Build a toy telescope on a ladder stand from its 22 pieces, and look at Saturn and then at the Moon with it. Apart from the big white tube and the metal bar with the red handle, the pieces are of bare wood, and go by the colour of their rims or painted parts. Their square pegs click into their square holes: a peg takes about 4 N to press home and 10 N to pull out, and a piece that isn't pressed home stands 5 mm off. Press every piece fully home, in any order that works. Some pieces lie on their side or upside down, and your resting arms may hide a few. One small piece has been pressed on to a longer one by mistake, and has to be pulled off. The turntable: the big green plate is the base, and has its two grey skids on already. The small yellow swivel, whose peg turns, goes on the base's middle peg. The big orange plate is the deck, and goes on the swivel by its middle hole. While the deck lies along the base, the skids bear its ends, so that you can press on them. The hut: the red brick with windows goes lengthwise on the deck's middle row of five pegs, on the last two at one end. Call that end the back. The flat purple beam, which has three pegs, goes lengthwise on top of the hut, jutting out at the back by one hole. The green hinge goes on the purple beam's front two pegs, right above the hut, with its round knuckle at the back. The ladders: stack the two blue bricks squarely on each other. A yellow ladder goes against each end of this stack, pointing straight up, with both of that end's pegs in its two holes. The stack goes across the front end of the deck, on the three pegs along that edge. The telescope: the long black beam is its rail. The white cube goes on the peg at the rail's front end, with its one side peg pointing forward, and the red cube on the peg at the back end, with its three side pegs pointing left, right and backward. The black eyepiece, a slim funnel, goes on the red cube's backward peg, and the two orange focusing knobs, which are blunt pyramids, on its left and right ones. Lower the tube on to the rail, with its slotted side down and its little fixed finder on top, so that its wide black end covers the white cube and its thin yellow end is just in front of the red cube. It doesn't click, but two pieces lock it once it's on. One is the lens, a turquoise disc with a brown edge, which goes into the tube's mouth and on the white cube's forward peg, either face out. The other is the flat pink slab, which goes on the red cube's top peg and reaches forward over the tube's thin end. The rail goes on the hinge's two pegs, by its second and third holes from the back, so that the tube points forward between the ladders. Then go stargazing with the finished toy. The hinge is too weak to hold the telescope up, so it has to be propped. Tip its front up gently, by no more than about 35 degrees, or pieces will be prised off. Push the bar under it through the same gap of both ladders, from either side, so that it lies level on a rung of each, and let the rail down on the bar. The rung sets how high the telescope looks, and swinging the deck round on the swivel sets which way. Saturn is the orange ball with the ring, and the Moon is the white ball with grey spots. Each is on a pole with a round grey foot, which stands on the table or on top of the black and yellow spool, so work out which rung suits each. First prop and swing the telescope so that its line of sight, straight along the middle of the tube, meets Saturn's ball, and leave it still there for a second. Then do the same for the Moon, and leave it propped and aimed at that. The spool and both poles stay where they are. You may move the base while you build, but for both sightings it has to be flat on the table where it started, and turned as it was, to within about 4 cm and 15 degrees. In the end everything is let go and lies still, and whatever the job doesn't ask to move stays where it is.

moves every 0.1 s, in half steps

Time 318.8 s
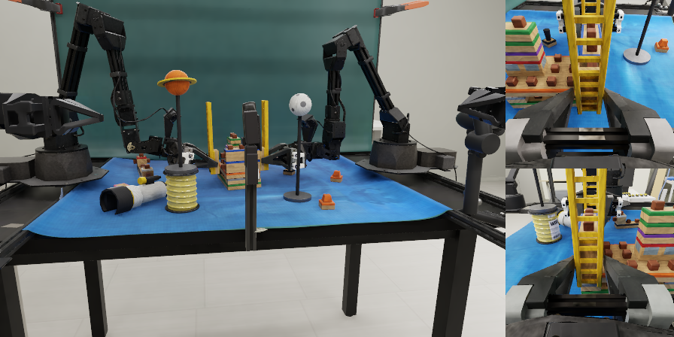C513 R500551491403501476476501597031 L471553483594523523524499403031

L497498488
L496498492
L498498496
L500496498
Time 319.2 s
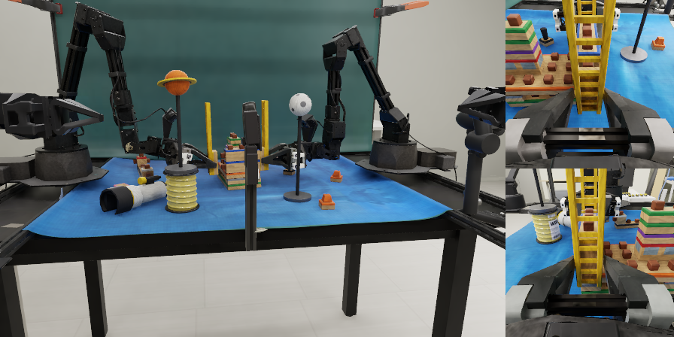C513 R500551491403501476476501597031 L470553482595523522523499403031

hold
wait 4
L506500504
L510500509500498500490
L510500509
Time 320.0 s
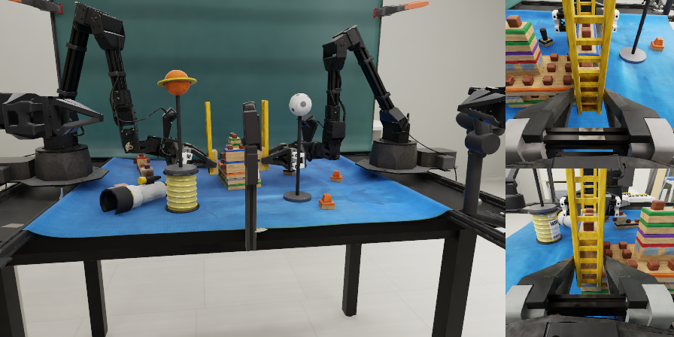C513 R500551491403501476476501597031 L471553481595523522522499403031

L512500509
L513500511
L513500511
L511502511
